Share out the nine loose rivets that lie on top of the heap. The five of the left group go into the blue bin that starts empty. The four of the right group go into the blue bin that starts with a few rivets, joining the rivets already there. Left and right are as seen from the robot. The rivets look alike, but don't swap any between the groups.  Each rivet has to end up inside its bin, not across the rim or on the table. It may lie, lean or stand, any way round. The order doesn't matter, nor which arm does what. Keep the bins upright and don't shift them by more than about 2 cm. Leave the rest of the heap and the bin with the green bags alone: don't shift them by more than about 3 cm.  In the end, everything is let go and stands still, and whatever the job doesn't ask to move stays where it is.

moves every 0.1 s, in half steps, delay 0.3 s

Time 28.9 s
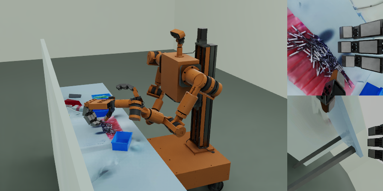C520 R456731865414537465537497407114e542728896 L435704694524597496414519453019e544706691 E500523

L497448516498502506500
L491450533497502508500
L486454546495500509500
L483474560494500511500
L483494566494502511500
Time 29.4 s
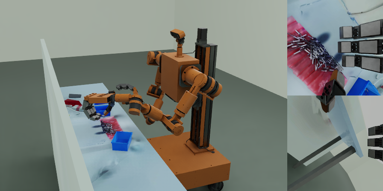C520 R456731865414537465537497407114e542728896 L435694696521598495414517453019e541703692 E500523

L483502571494502511500
L482500570495500513500
L482500570495500513500e519514513
L481502572496502511500e516512502
L480502567494502511500
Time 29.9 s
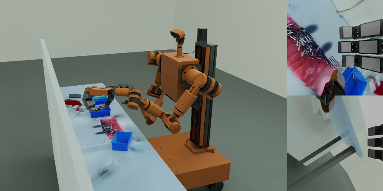C520 R456731865414537465537497407114e542728896 L430689712512599490412506453019e542704701 E500523

L482504568494500511500
L484506562495500509500
L486508557497500508500e508504496
L488508545e504502482
L491510533496500505500
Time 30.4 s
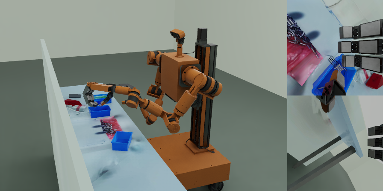C520 R456731865414537465537497407114e542728896 L425690730501599485412494454019e545706707 E500523

L493506521
L495502513
L499502508e497498484
Le497498480
hold
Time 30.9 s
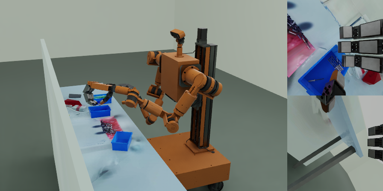C520 R457731865414537465537497407114e542728896 L423692740497598483412489454019e546707707 E500523

hold
hold
hold
hold
hold
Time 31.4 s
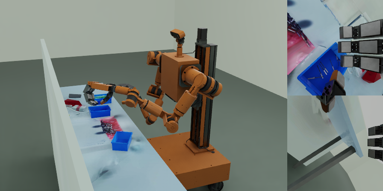C520 R456731865414537465537497407114e542728896 L423692741497599483412490454019e546707705 E500523

hold
hold
L500486494
L503472486
L512466460500500500540
L521464435500500500540e495496443
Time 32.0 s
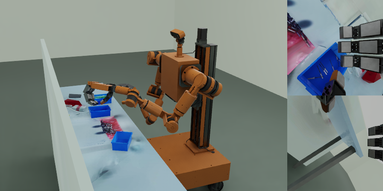C520 R457731865414537465537497407114e542728896 L423692741497599483412490454019e546707705 E500523

L529478406503500497520e504502423
L535492389502500494506
L539500384504500495500
L541502385504500495500
L539502382505500493500e523502436
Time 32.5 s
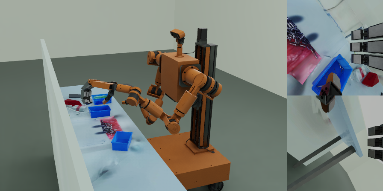C520 R457731865414537465537497407114e542728896 L427685729498599485411491455065e545706695 E500523

L539502382505500493500e521500442
L538508392505500493500
L535512400502500494500
L529516417
L525520430503500497500
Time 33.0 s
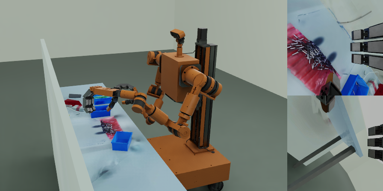C520 R457731865414537465537497407114e542728896 L438686695504599489411498454066e551707675 E500523

L518524449e519508488
L511526462e517512500
L507520479
L506516489500498500500
L501508496
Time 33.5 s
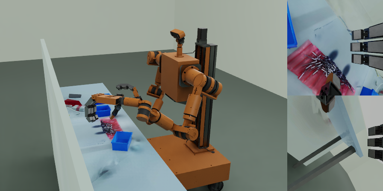C520 R456731865414537465537497407114e542728896 L444691676507599490412501453066e557708665 E500523

hold
hold
hold
L500510500502496501500
L500520500502490501500
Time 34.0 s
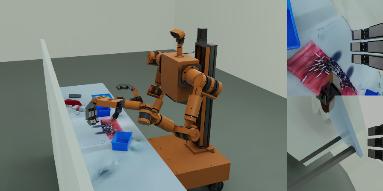C520 R456731865414537465537497407114e542728896 L445694674507599490412502453066e560710666 E500523

L499534497500482500500
L498540493500474500500
L499536496500480500500
L501532498498490499500
L500522500
L499514502
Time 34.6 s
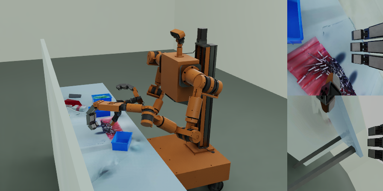C520 R456731865414537465537497407114e542728896 L445701673508599492419501441066e564715672 E500523

L499506502500502500500
L499502504500504500500
L496500511500510500500
L493500519500514500500
L492498523500518500500
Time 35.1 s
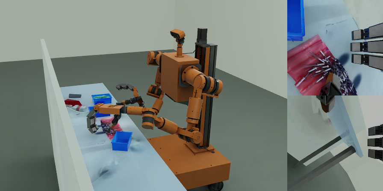C520 R456731865414537465537497407114e542728896 L445704673508599491421501439066e566717675 E500523

L491498525500520500500
L492500523501516498500e481488500
L494500517501510498500e483492505
L497492508
L499486502
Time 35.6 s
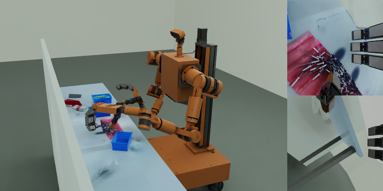C520 R456731865414537465537497407114e542728896 L443705677507599490413501450066e563714671 E500523

L504490499
L510494501
L518496504
L521500505
L519504507
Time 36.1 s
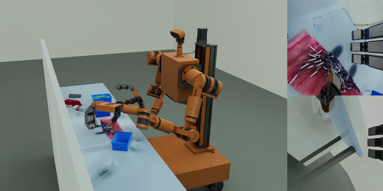C520 R456731865414537465537497407114e542728896 L442703679507599490411501454066e561713671 E500523

L515506505
L505508504
L497506501502500501500
L493502502501500503495
L490500503502500501495
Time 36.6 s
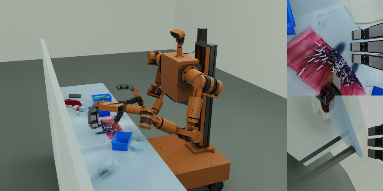C520 R456731865414537465537497407114e542728896 L447704681507599490411501454066e564715672 E500523

L495500502
hold
hold
hold
hold
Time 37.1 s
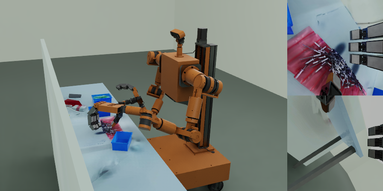C520 R456731865414537465537497407114e542728896 L446705681507599490412501453060e564715672 E500523

L496502501500500500495
L490504499501500498495
L488504498501500496496
L488504498499500496494
L490502499499500497496
L490502499501500498494
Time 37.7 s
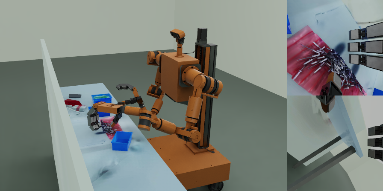C520 R456731865414537465537497407114e542728896 L445705681507599491412502453056e564715672 E500523

L490504499501500496496
L489502496501500496494
L489502496
L491502497501500498495
L494500498
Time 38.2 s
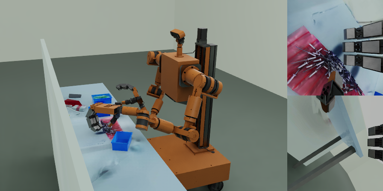C520 R456731865414537465537497407114e542728896 L442706680510599492412505453036e561713672 E500523

hold
hold
hold
hold
hold
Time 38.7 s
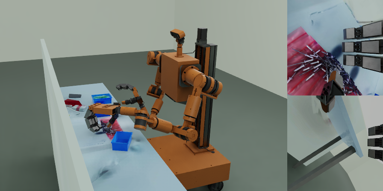C520 R456731865414537465537497407114e542728896 L440707679512599493412507453034e559712672 E500523

hold
L502496501
L502492501499500502500
L506494500499498504505
L510496501498498506505
L508502503
L504506501
L500504500
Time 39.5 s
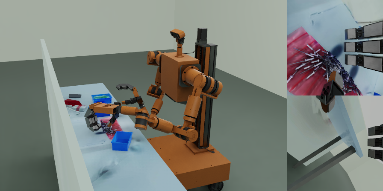C520 R456731865414537465537497407114e542728896 L441706680510599491412505453039e559712672 E500523

L496500501
L494502500501500496495
L493506502502502494495
L496504501
hold
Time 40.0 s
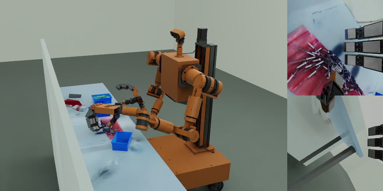C520 R456731865414537465537497407114e542728896 L441707680510599491412504453036e561713673 E500523

hold
hold
hold
L496498499
L492498497
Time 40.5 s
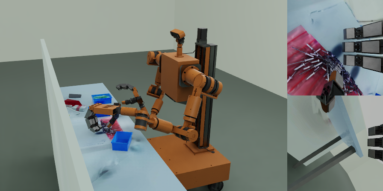C520 R456731865414537465537497407114e542728896 L440707680511599492412506453034e559712672 E500523

L497500497499498496495
L503502497501498492495
L503504497
L503506499
L502506501
L500506500
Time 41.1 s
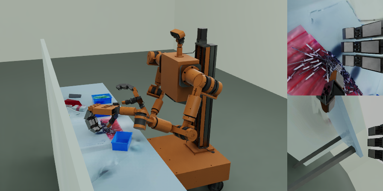C520 R456731865414537465537497407114e542728896 L440708680514599493412509453029e558711672 E500523

hold
hold
hold
hold
L500502500
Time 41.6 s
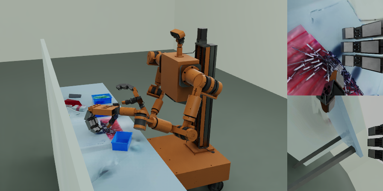C520 R456731865414537465537497407114e542728896 L440708680514599493412509453029e558711672 E500523

hold
L500502500502500501496
hold
hold
hold
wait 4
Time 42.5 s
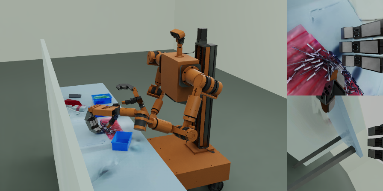C520 R456731865414537465537497407114e542728896 L440709679514599494412509453024e558712672 E500523

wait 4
L500496500
L500492500
L500492500
L500490500497500501500
L500488500
L501488498
L501482498
L500476500
L500480500
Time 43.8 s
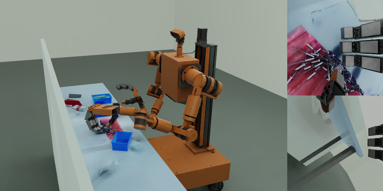C520 R456731865414537465537497407114e542728896 L440708680514599492412509453024e558711672 E500523

L498486499
L500492500
L500494500
hold
hold
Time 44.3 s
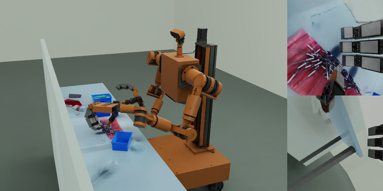C520 R456731865414537465537497407114e542728896 L440704680514599492412509453024e557710671 E500523

L500492500
L500486500
L500476500
L499466497
L503454492499496502500
L506448489499492504500
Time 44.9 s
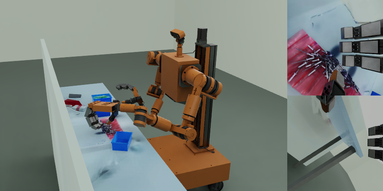C520 R456731865414537465537497407114e542728896 L440702680515599492412509453024e556709670 E500523

L515452476498488506500
L523456464497486508500
L533474450497482509500
L537490443498480512500
L538502439498478512500e546534514
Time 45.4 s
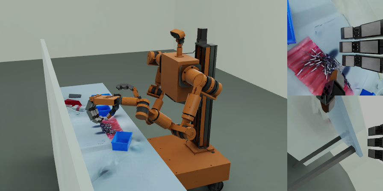C520 R457731865414537465537497407114e542728896 L442692678513599493414507449024e554707668 E500523

L540502442498478512500e544534520
L541502444499478510500
L540500442499478510500
L540500442496478511500
L539500444496480511500
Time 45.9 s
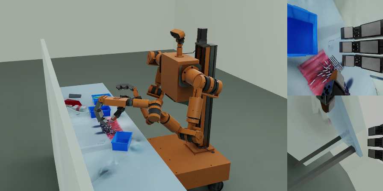C520 R457731865414537465537497407114e542728896 L452688662503600491426496433024e566715669 E500523

L539500444499482510500
L540500442499484508500e531518521
L538504446498488506500e528514516
L536506453501490504500
L527518461
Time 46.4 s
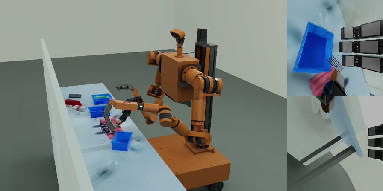C520 R457731865414537465537497407114e542728896 L462688646495599488441488421024e577721672 E500523

L520530469
L512536485
L508536496
L503528499
L503522499
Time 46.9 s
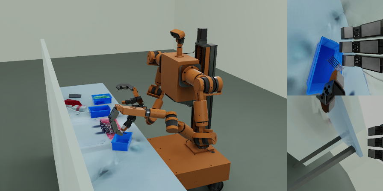C520 R456731865414537465537497407114e542728896 L469693635493599487446486417024e585723673 E500523

L500514500
L499510502e497502514
L500504500500502500506e493502513
L499500502502502501506
hold
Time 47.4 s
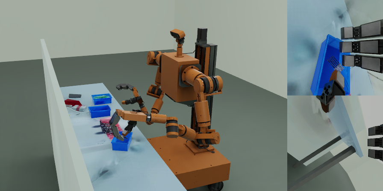C520 R456731865414537465537497407114e542728896 L470699635494599487446486417024e590725674 E500523

hold
hold
hold
hold
hold
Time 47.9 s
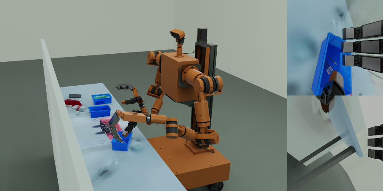C520 R456731865414537465537497407114e542728896 L470700635494599488445486418030e589725676 E500523

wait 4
L501484498
L501470498
L502446501
L502428507
L503424516497498501521
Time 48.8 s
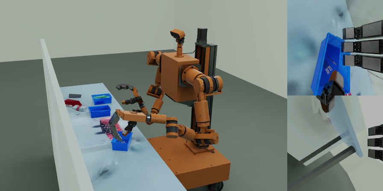C520 R456731865414537465537497407114e542728896 L470698635493599489445487418030e588724675 E500523

L504432525497498501521e444486503
L506452530498500499506e431478565
L504470531500504500500
L503482529504500501500e375416685
L504490518e402412665
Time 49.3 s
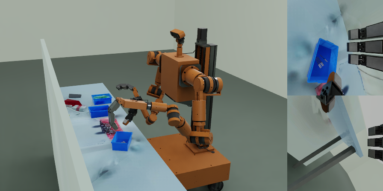C520 R456731865414536465537498407114e542727895 L471682639493599487445485417051e576720676 E500523

L499494532506500500500e478438586
R501508503 L502496513
R499506502 L501498503
R502512501 Le505506493
R502512501e502502484 Le507508492
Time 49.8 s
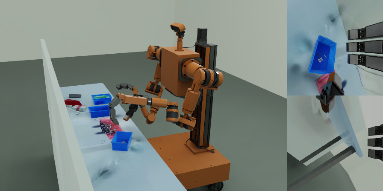C520 R456730865414537465537497407114e538718888 L472679645493599487445486418051e557706707 E500523

R501508503
R500504500
hold
hold
hold
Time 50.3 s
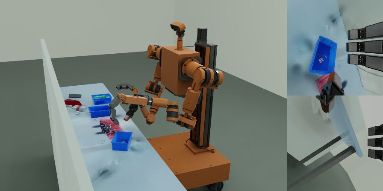C520 R456731865414537465537497407114e537717886 L472679644493599488446486417051e558705707 E500523

hold
hold
hold
hold
hold
